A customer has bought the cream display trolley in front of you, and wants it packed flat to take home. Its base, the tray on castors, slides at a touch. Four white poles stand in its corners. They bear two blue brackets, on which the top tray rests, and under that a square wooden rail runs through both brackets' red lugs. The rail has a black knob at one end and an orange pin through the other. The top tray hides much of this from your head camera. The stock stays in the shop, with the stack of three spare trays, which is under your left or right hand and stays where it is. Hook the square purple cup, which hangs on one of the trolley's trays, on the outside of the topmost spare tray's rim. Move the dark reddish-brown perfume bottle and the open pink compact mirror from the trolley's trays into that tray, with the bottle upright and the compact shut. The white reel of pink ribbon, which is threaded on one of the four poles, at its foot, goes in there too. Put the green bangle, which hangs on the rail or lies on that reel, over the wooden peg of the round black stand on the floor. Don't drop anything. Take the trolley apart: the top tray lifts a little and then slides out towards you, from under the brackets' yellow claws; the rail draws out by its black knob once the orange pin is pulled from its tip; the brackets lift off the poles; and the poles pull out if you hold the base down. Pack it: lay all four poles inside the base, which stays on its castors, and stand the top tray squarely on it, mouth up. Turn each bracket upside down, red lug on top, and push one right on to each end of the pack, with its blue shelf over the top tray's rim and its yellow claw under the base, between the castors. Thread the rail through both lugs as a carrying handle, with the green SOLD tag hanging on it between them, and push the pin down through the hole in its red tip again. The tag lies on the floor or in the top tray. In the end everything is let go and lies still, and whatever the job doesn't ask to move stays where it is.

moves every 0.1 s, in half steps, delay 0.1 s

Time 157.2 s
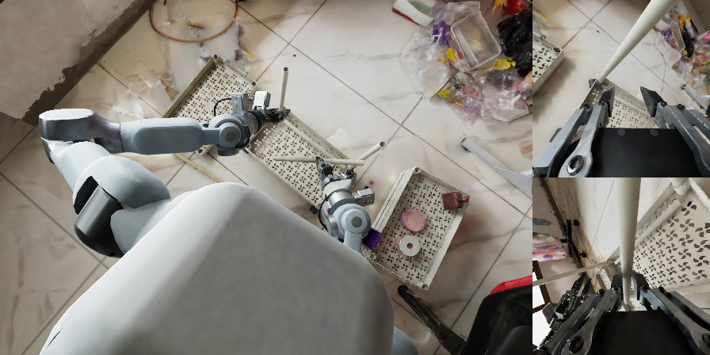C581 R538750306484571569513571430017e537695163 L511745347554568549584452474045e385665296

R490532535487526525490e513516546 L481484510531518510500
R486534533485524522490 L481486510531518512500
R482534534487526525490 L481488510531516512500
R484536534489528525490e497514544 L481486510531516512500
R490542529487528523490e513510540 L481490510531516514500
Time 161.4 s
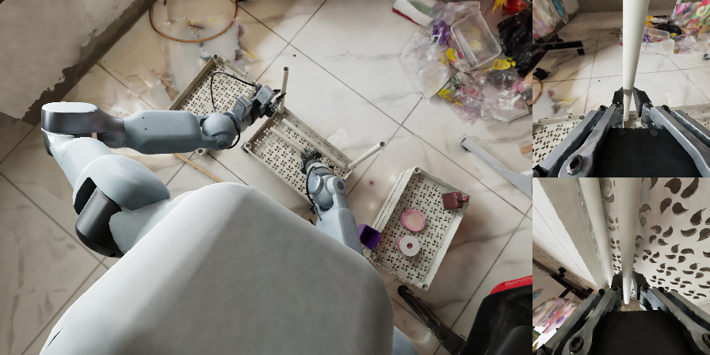C581 R531783320485578561449546428017e553700188 L512744362564547561570500428016e386664300

L504442502
L508420503
Re517496506 L509436505e486484498
R500502498498500500514e521496507 L513466490489494493490e495502489
R502500500500498498512 L508498469471484490490
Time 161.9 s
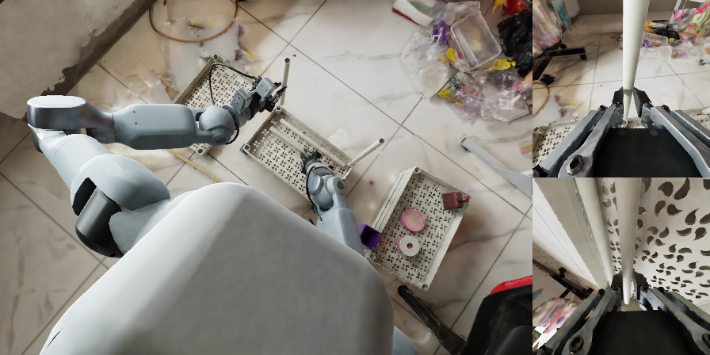C581 R531783320485578561448546428017e554700188 L512733362563548561570499429016e383659301

R500498502500500500510 L513500459467482488490
L515500460469482488490
R501470494 L513508461469482492490
R501440490 L515508461471484492490
R499442494 L513502475481488494490
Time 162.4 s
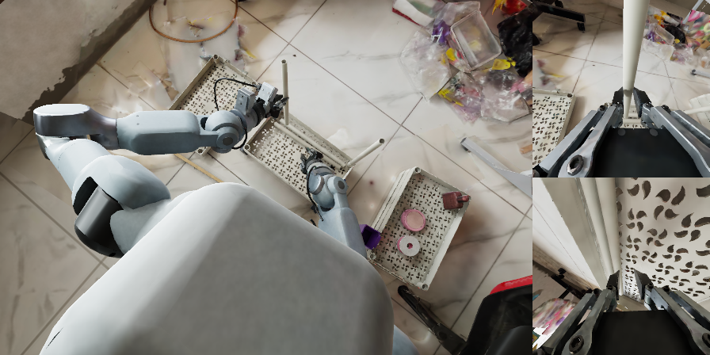C581 R532780319485579560448546427027e556699187 L514736353557560556580475445016e384664298

R501442492502498498519 L512508471479486493490
R504436484500496496519 L511514463473482491490
R501450492502496496513 L511506473481490494490
R505462493504490484500 L509508475481488494490
R514468484501484472500 L512516467473482491490
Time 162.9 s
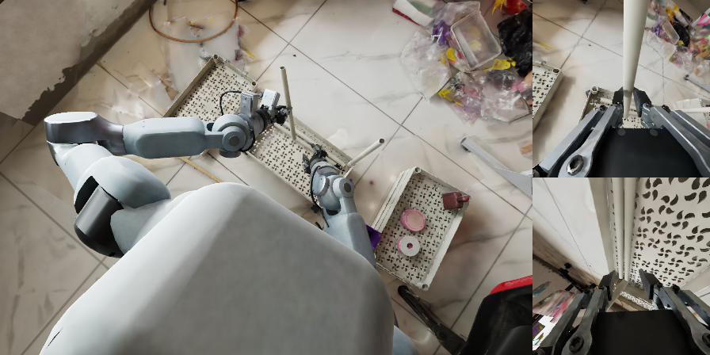C581 R533767317487579560452548427045e561697184 L516739346554568550584461461016e387669295

R518462484502482468500 L518520454467480488490
R520460488504480468500e527488491 L513522455467478490490
R522466485504478468500e524488487 L513520457469478490490e518536466
R524470481504480470500 L515520458469480490490
R525476479502480470500 L513524457467480490490
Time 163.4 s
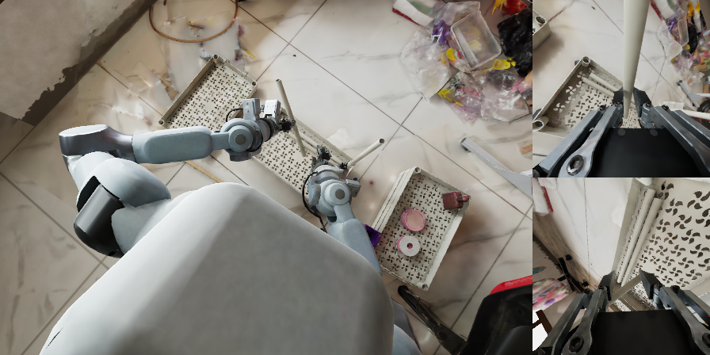C581 R540759313500579561480560422045e569694182 L520745334553576539584447490016e391677289

R526472481502480468500 L511526461467478490490
R528474483502478468500 L509528463467478490490
R526476483502478468500e522482483 L509530461469480490490
R530478484502478468500e521482480 L506532465469480490490
R527480479502480470500 L507532463467480490490
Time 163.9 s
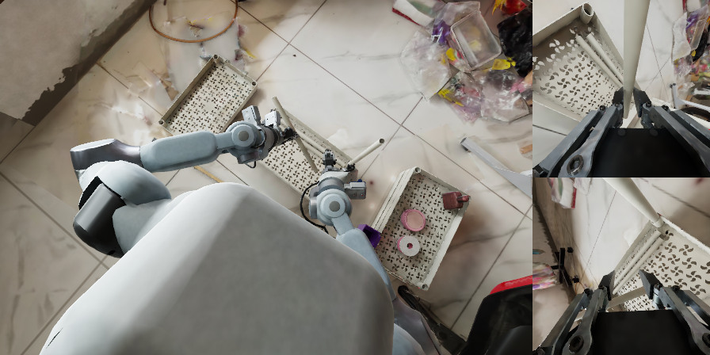C581 R549753308513576563513562423045e578688179 L523752323554580525578441521016e394683282

R531482478502480468500 L506534468467480490490
R526480481502478468500 L508536469467480490490
R526482483500478470500 L505542472467478490490e513522455
R526482483500480470500 L503544472467478490490e515522456
R528480485502480468500 L501552474465480492490
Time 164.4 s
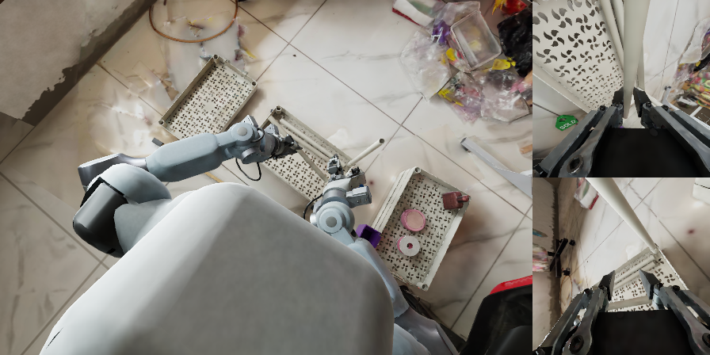C581 R557749304522571567543555428045e585682175 L526760314559580511566444551016e397688274

R526482485500478468500 L502556480467482492490
R524484485500478468500 L501564492480488496490
R524482487500480468500 L496572498490494499490
R520486486499482472500 L494574497
R517486490499484476500 L496564500
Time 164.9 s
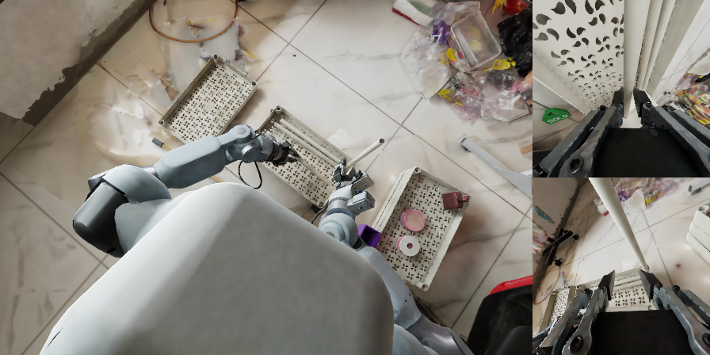C581 R564744300529563572569538439045e592675173 L527775310563578502557452567016e402692268

R513490492498486480500 L498548502e520512488
R515486492501484476500e508484485 L500522502e513508490
R519484490499482472500e508482483 L500506504
R511494489498490484500 L498500504
R509494493500490486500
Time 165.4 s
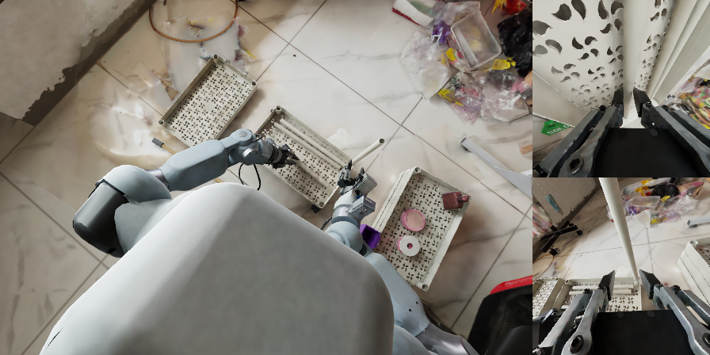C581 R569740298532556576583522449045e595671170 L527783310563578501557453568016e405694266

R509492491500488482500
R511494489498488480500
R505496495499492488500
R507496495499492488500
R511494495498490484500
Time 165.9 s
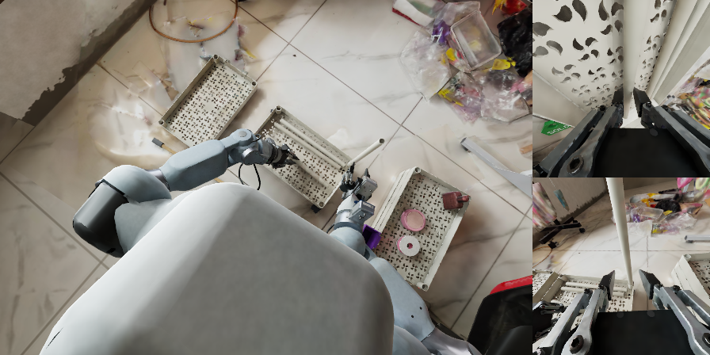C581 R571738297533552579590510457045e597667169 L526783310563578501557453568016e405694266

R513496493498490482500
R511494495500492486500
R506500497499496492500
hold
hold
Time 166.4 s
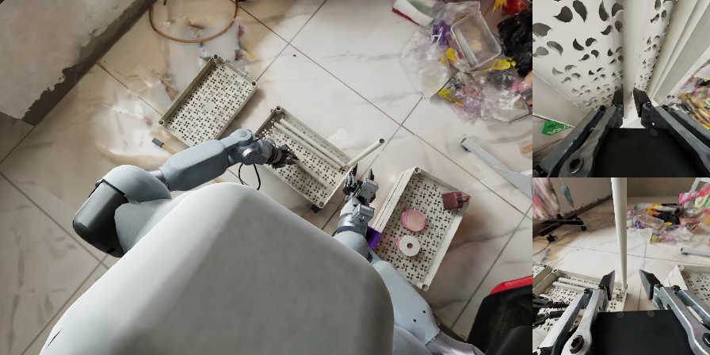C581 R574737296533548581593500462045e598665168 L526783310563578501557453568016e405694266

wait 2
R503508523500496500500
R509516543502492500500
R518524553
R526526553
R519522541
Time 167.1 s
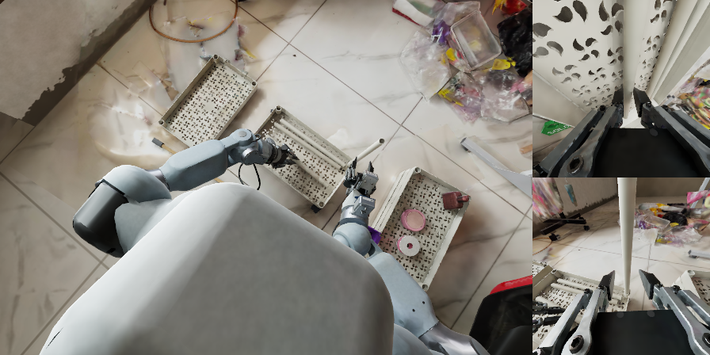C581 R575741304530548582594500466045e598668172 L526783310563578501557453568016e405694266

R517514528
R510508515498500500460
R505502509500500500460
R503498504502500500466
R502500502500500502484
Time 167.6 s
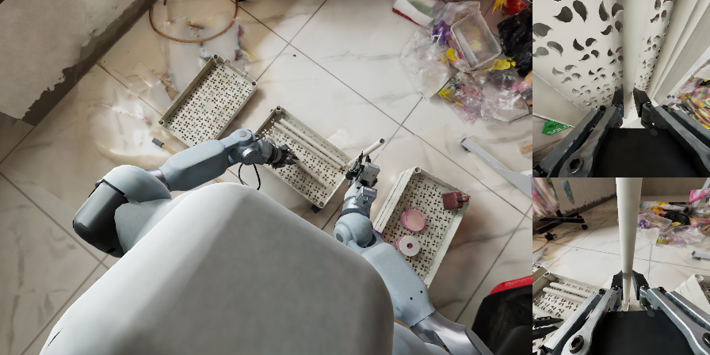C581 R577744309530548582594500466017e597671176 L526783310563578501557453568016e405694266

R500500502500500502484
R500500500500500500484
hold
hold
R500484500
R500468500
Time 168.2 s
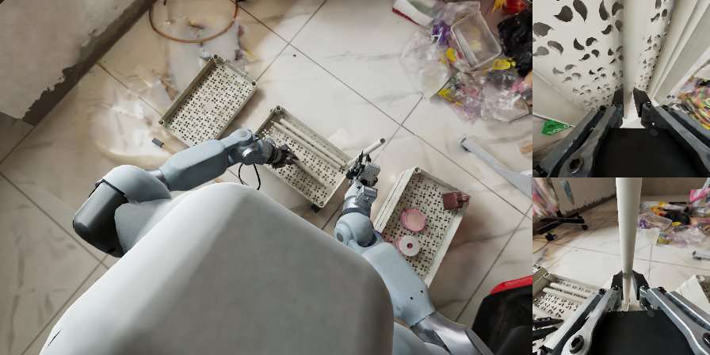C581 R577744309530548582594500466017e597670175 L526783310563578501557453568016e405694266

R500442502
R501422506e508482483
R491440505506506515490e498494482 L500500500500498502514
R480470498506514531490 L500502500500498502513
R473498489503516539490 L502500498500500500511
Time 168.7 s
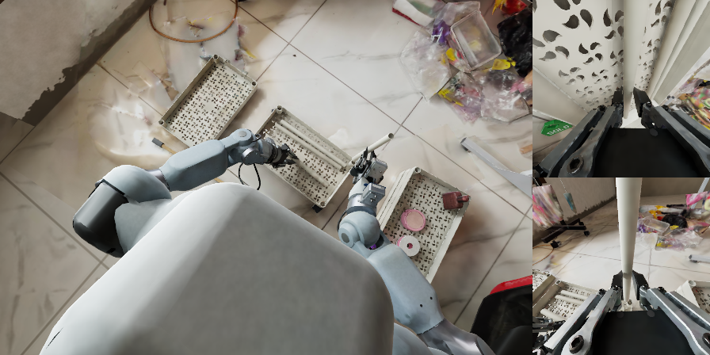C581 R577733309529550582593506463017e598668173 L526783311562578502557453568021e405693266

R473496493504516537490
R472502497504514535490 L496470498
R470506496502512534490 L490440497
R480504498501508524490 L492442501
R478504499501510524490 L487442505502502498508
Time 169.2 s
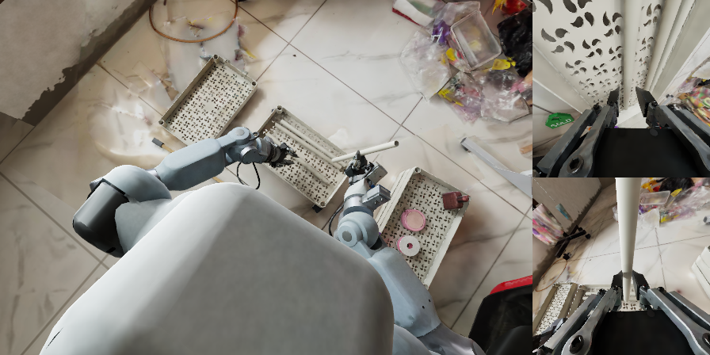C581 R570734307523557579581534452017e596669170 L525777310562578502557453568028e402692266

R470512498500514532490 L475440507502504500508
R478508499501508522490 L483456510502502500506
R478510499501508522490 L474478519508506501500
R470518498498512532490e475522491 L454492527512510503500
R460524499498514536490e469528492 L439496539514512504500e463472510
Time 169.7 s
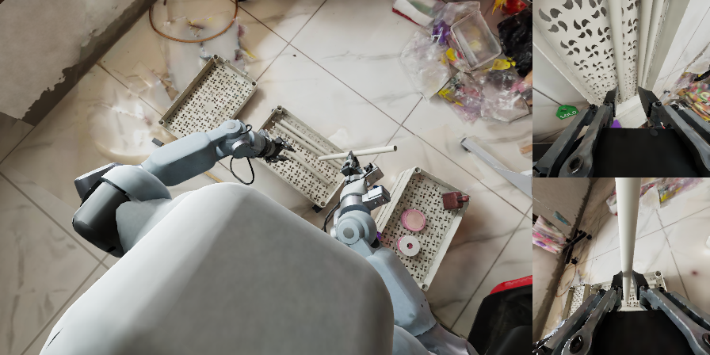C581 R564737307516561577566551446017e593672170 L518767313561579502560451564036e395687268

R460524499498516536490 L443496539516512504500e465472508
R458528497495516538490 L441500539516512504500
R458526499495516538490 L441500537516514504500
R458526499496518536490 L441502539517512506500
R456528497496518536490 L439506539517512506500
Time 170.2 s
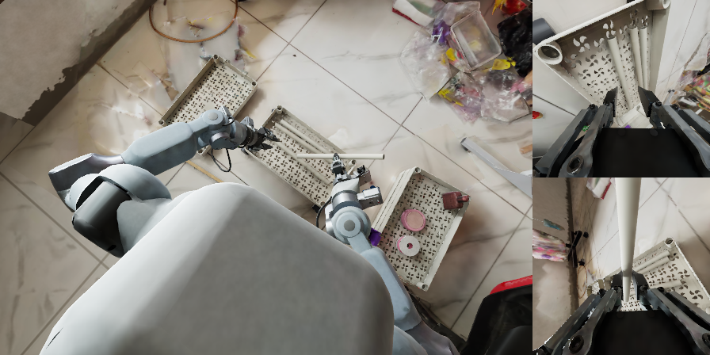C581 R552744306504567574538567436017e586679169 L504767323559580507568445549036e386679272

R452530494494518535490 L439506535517514506500
R454530494494518534490 L437508539519512508500
R452528496494520534490 L439508539519512508500e475472503
R453532492492520533490 L439508537517512506500e478472501
R452532494490522533490 L439508539519512506500
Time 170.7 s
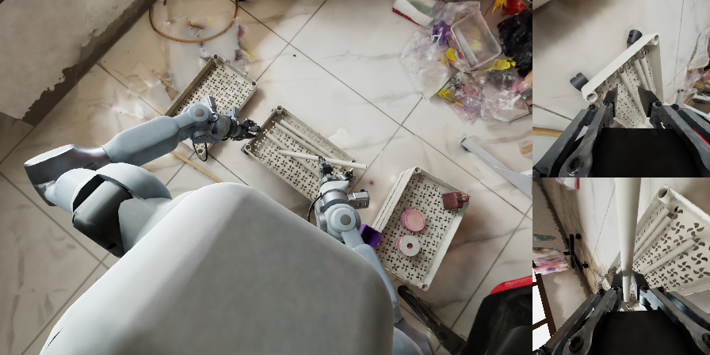C581 R539751305494571570506570429017e576685169 L489768333556581514576442530036e378671275

R454532494490522533490e438530495 L437510539519512508500
R452534496490524531490e432530494 L439512537519512508500
R455538492488526529490 L439512539521512511500
R454540494488528529490 L437514537519512510500
R456542497489528527490 L439512537519512508500
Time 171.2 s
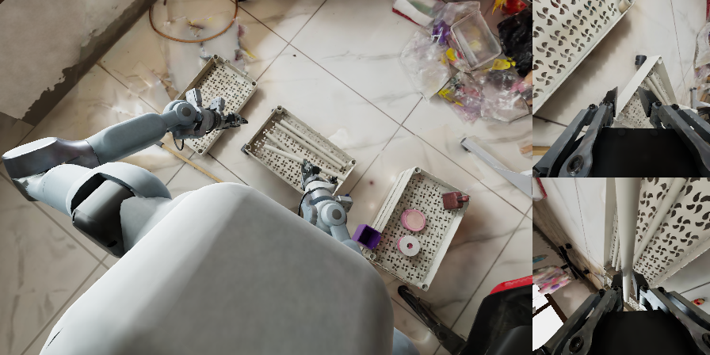C581 R527759305488575566472561426017e561693169 L475770343553582523582444510036e373663277

R458548499487530525490 L437512541521512511500
R460550499487530525490 L437514539521512511500
R474560499492520515490 L439514539521512511500e490484499
R490572497495510505490e455510507 L437516539521512511500e492488497
R499580494496504502490e471508509 L439512541521512509500
